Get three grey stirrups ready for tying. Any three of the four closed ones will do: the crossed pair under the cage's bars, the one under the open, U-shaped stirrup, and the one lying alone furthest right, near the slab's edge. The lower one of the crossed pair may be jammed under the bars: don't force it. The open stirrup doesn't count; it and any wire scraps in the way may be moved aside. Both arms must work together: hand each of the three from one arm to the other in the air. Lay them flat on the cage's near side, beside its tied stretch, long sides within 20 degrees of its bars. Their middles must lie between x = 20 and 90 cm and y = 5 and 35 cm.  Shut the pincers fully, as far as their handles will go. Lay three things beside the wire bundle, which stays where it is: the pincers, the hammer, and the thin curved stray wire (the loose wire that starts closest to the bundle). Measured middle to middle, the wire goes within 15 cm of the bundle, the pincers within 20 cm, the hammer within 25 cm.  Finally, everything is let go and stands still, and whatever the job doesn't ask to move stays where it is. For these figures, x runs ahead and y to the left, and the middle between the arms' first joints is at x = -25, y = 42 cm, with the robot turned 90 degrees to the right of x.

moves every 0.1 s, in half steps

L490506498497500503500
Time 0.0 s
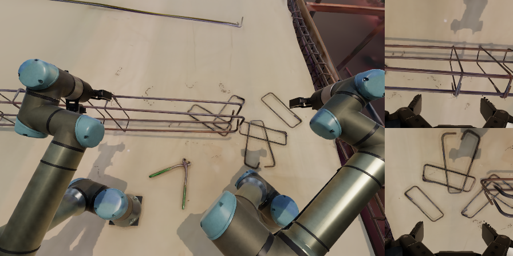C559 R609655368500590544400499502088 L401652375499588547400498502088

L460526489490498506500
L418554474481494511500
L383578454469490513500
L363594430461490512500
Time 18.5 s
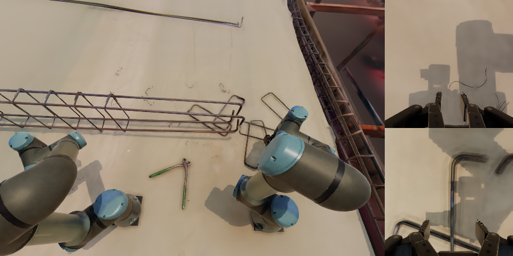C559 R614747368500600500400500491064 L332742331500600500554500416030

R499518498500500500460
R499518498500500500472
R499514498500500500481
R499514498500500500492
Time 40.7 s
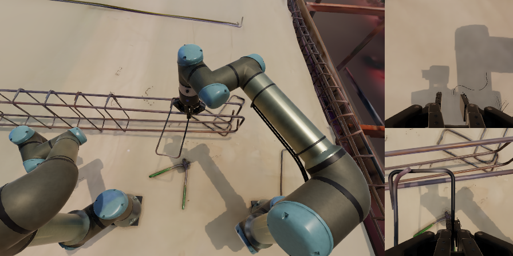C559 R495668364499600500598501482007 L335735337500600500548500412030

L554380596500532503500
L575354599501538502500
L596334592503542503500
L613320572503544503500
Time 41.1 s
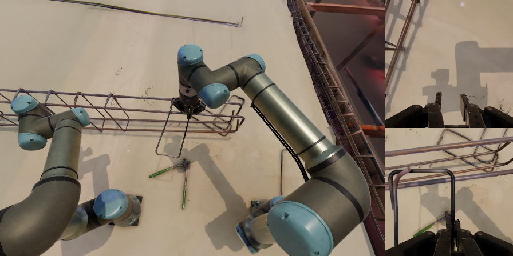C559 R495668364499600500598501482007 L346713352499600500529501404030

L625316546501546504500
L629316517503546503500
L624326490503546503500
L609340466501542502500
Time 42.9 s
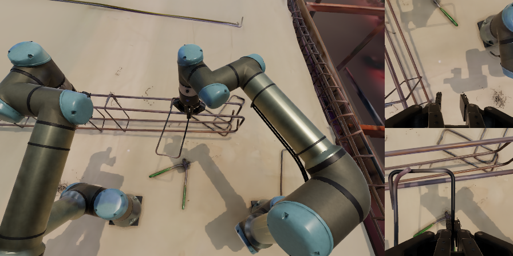C559 R495668364499600500598502482007 L395655352497600505455503411030

L629512554502574506500
L649514547502584506500
L665516534504588505500
L672516518504592505500
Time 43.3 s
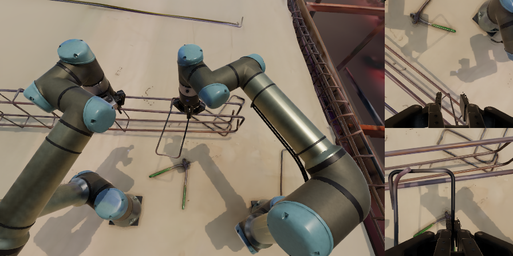C559 R495668364499600500598502482007 L423657360497600509416503446030

L677514500504590505500
L672514484504588505500
L660514470504582505500
L640514461503572503500
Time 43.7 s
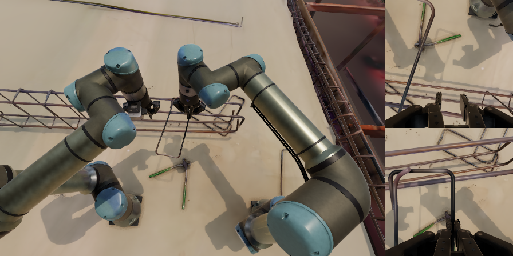C559 R495668364499600500598502482007 L454660357501599512400501498030

L616512458503560503500
L586508462503546500500
L553506473503528500500
L522504489501512502500
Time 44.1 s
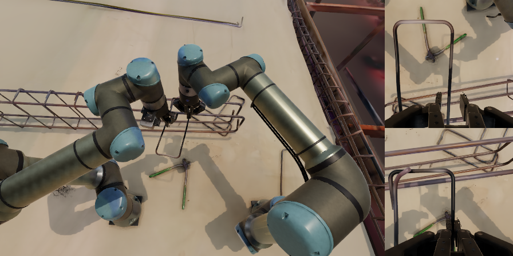C559 R495668364499600500598502482007 L468661351503599513403500525030

L506502498
hold
hold
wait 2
R501488502
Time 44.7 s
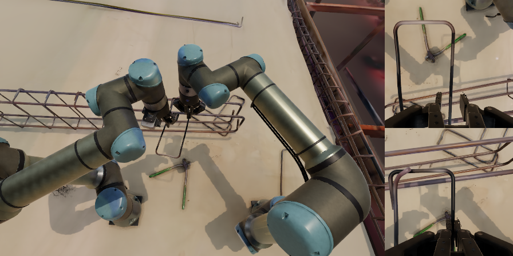C559 R495668364499600500598501482007 L469661351503599513403499525030

R503476503498500501494
R502466506498500504494
R501468507497498505494
R501472507
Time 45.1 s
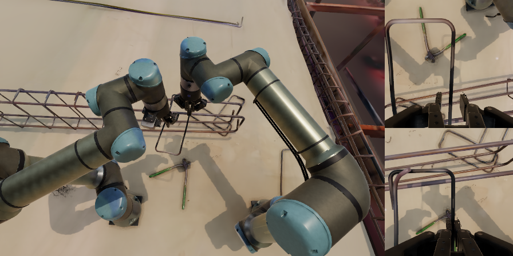C559 R495663365496600499598504483007 L469661351503599513403499525030

R501482504
R500496503
R500502500
hold
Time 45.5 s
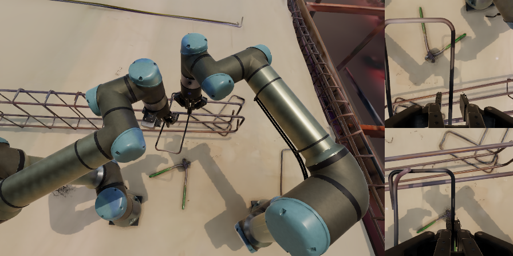C559 R495661365496600499598504483007 L469661351503599513403499525030

L500500500500500500470
L500500500500500500470
L500500500500500500472
L500500500500500500488
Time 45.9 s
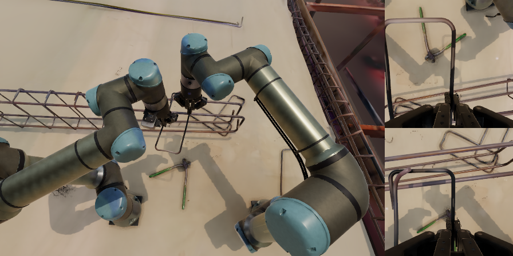C559 R495661365496600499598504483007 L469661351503599513403499525006

L498500501500500500495
L500500500500500500494
L500500500500500500495
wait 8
R500500500498500501522
R500500500498500501522
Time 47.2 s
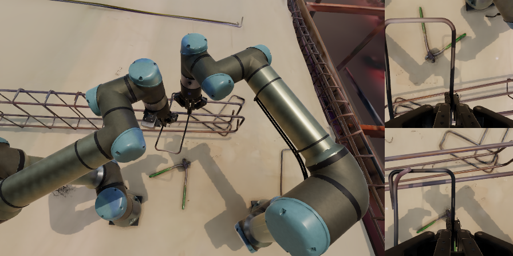C559 R495661365496600498598504483012 L469661351503599513403499525006

R500500500500500500522
R498498501501500502511
hold
hold
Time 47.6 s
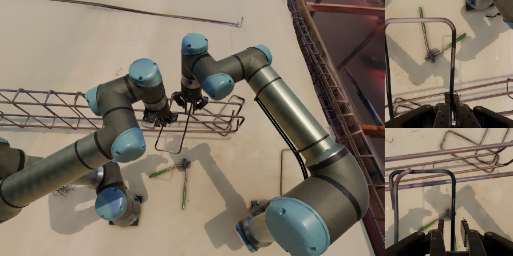C559 R495661366495600498598504483028 L469661351503599513403499525006

hold
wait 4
R500488500
R500476500
R500466500
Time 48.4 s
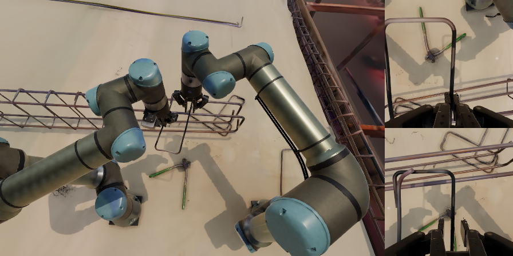C559 R495658365495600499598505483028 L469661351503599513403499525006

R498468501
R498470501
R498470501
R500470500
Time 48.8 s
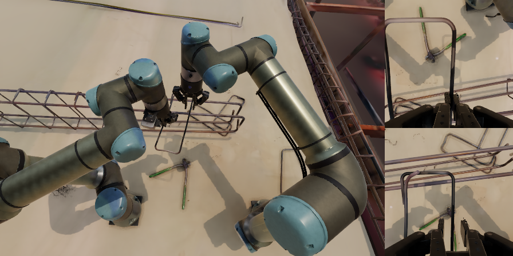C559 R495653365495600499598505483028 L469661351503599513403499525006

R498480501
R498492501
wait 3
L490502503500496500494
L462504514500484500494
